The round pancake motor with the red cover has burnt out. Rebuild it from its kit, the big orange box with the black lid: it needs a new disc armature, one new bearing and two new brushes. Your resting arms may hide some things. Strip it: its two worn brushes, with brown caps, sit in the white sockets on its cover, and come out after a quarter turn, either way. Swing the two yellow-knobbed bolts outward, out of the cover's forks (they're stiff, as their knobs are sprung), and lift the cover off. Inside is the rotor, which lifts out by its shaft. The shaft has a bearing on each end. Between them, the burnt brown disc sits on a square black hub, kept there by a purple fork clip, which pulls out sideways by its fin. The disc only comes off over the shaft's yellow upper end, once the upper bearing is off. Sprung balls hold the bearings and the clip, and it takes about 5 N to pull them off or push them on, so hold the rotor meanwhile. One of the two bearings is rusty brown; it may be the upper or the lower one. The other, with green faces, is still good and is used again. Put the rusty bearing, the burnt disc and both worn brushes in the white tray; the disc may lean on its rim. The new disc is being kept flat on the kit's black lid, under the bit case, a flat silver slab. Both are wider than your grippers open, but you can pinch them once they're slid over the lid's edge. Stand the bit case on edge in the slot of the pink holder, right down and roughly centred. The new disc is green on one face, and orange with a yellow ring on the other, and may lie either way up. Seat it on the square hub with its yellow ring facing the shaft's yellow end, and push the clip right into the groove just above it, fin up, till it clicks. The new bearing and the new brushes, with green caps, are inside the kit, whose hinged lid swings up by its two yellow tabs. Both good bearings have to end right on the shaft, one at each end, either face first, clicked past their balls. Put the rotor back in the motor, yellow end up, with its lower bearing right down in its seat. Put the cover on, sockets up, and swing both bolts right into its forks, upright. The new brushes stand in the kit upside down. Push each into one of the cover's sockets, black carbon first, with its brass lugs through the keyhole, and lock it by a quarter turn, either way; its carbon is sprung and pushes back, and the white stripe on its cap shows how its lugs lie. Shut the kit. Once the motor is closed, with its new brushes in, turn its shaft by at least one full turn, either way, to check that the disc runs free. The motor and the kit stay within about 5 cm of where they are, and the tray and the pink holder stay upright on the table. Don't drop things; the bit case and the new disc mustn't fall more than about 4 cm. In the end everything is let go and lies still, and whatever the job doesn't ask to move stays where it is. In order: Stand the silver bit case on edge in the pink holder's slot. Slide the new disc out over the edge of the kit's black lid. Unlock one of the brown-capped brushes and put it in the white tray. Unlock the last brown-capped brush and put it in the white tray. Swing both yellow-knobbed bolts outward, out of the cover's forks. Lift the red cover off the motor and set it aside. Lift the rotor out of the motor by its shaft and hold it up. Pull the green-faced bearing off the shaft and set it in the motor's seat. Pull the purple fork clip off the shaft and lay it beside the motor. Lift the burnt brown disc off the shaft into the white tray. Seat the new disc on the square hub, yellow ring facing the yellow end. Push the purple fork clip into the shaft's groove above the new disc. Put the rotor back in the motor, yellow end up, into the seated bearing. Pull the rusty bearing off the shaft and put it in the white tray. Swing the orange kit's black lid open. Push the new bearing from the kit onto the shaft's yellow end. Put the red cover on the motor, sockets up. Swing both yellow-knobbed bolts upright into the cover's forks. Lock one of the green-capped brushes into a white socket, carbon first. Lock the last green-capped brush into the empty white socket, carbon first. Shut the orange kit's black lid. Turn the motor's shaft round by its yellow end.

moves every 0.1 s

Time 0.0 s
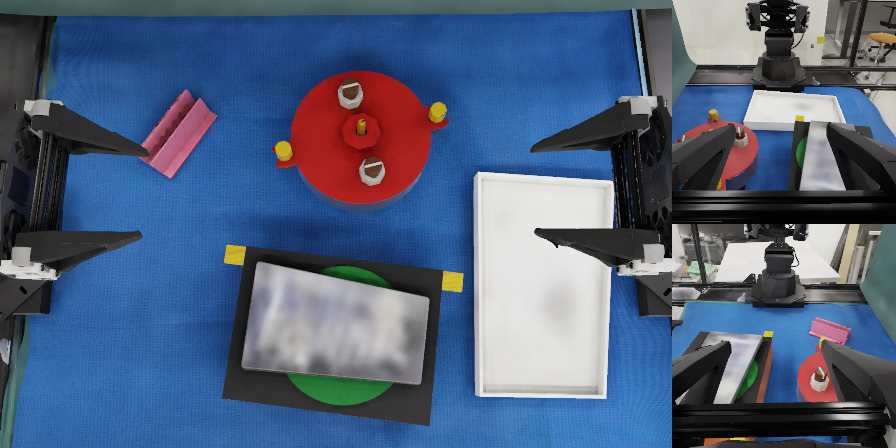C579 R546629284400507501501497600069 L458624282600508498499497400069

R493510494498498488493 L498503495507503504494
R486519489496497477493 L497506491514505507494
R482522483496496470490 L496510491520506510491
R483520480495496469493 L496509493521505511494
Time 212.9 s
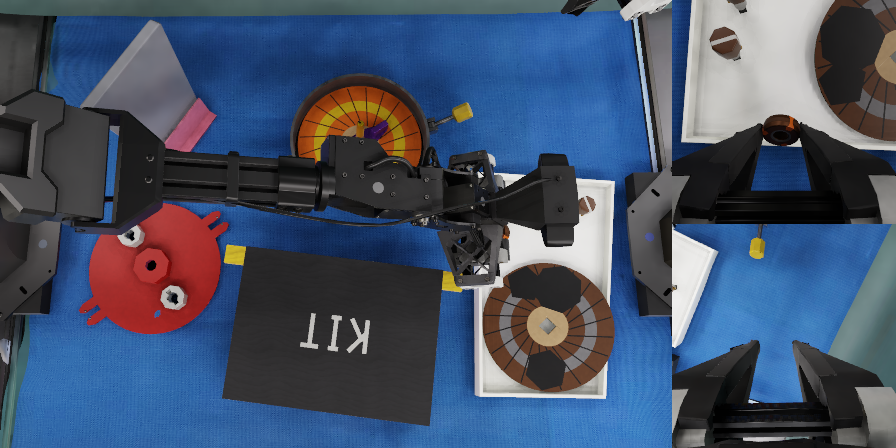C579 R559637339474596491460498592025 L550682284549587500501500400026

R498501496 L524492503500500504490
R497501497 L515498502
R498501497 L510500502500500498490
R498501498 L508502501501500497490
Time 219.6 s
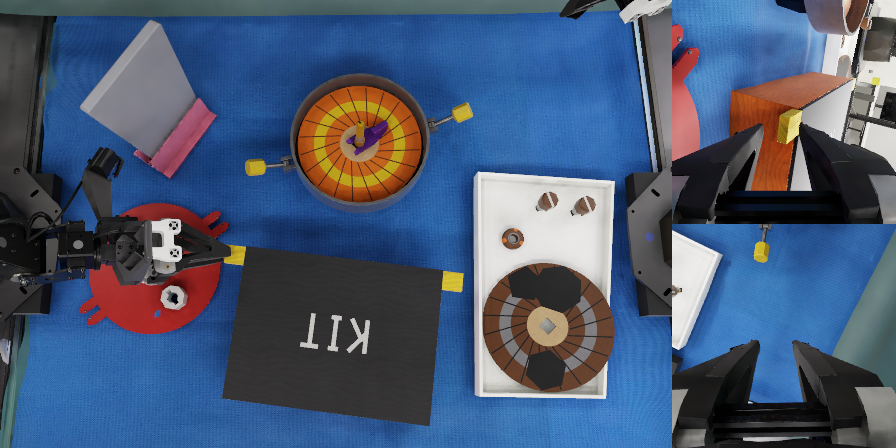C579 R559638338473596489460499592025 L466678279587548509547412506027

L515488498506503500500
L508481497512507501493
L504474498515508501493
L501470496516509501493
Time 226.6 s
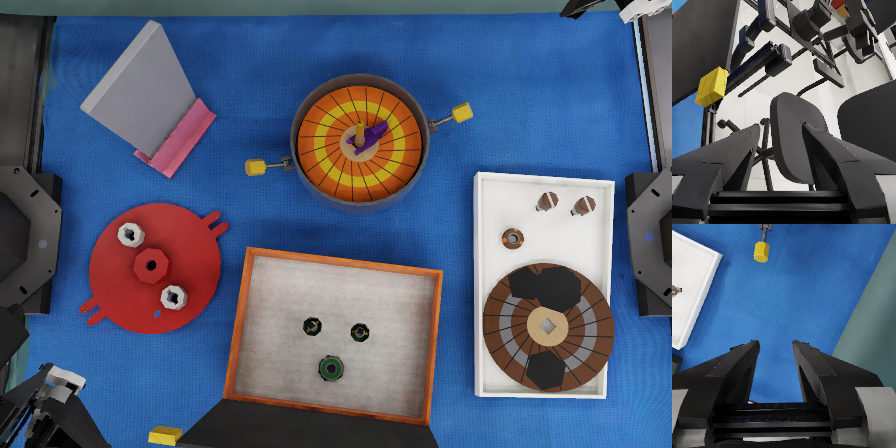C579 R559638338473596489460499592025 L454630218584529454490425435032

L515475494476506506500
L518476499480505509506
L520476501483505510506
L526479506488502514505
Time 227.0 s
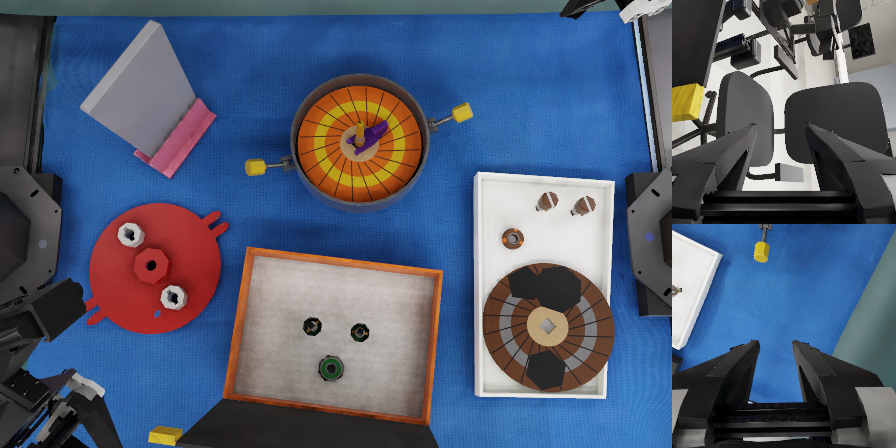C579 R559638338473596489460499592025 L459624219576527441500409458037

L530485510493501517500
L531489513495498519500
L526496514500496515500
L529499520504495517500
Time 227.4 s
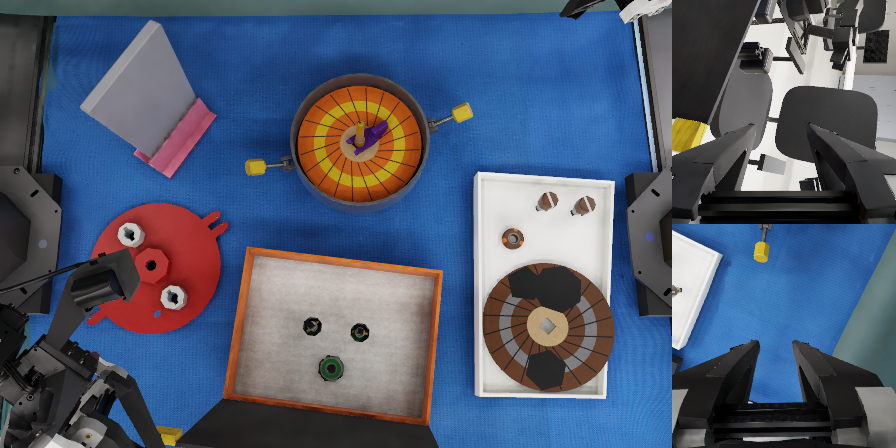C579 R559638338473596489460499592025 L468622223570541441524409465039

L534505525505492522500
L540510533506488527500
L539518532507486529500
L537522529508486529500
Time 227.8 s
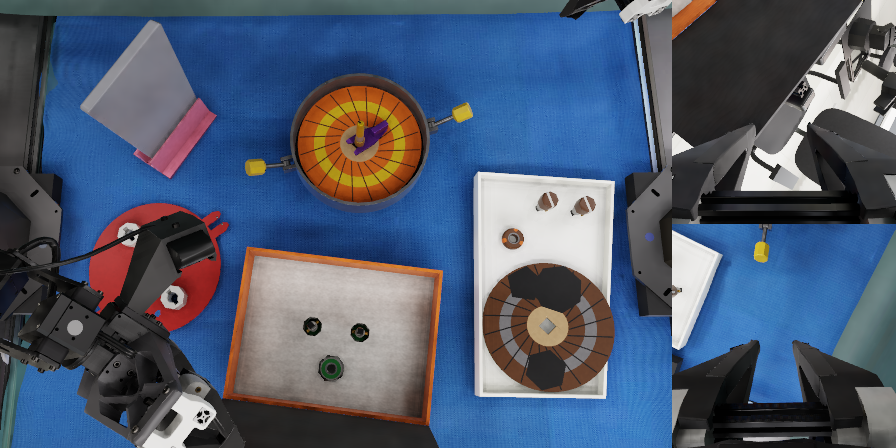C579 R559638338473596489460499592025 L480628233558567454559426466039

L534528525509486528500
L533532522510486528500
L531538518511486528500
L528543515512486528500
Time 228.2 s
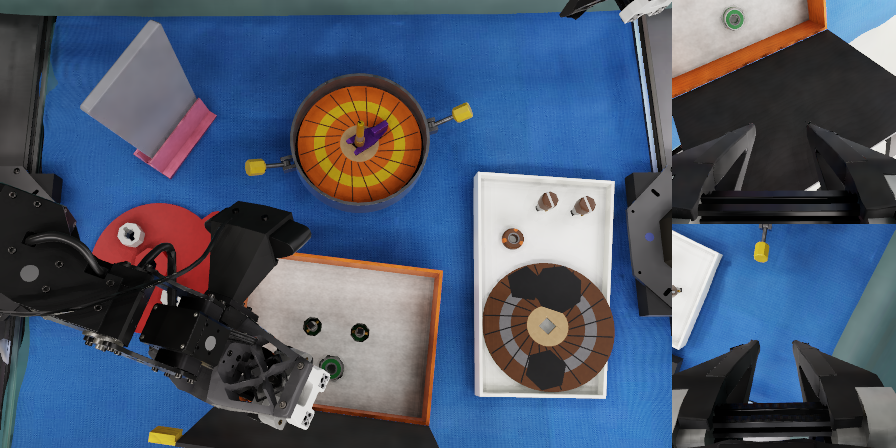C579 R559638338473596489460499592025 L490643240535590473586458472039

L525548512513486527500
L522551511514486526500
L517553508514488522500
L513551506513489519500
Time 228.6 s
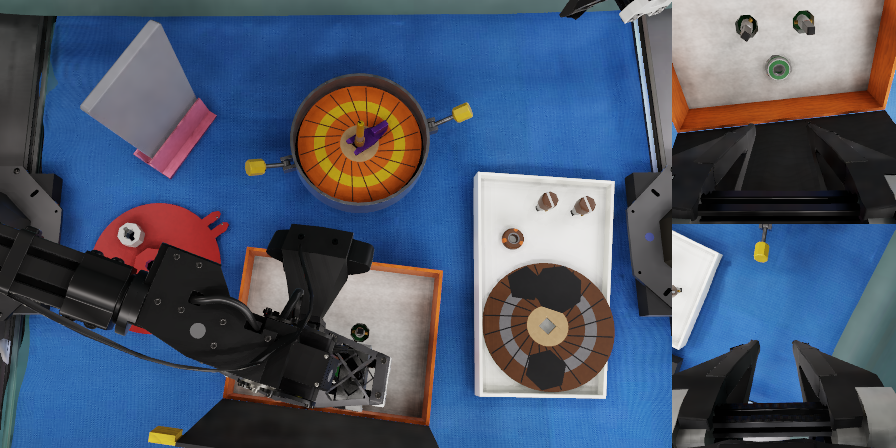C579 R559638338473596489460499592025 L496664244507600494598492485039

L507547503508494512500
L503541500504497506500
L505527499
L503520499500500499500
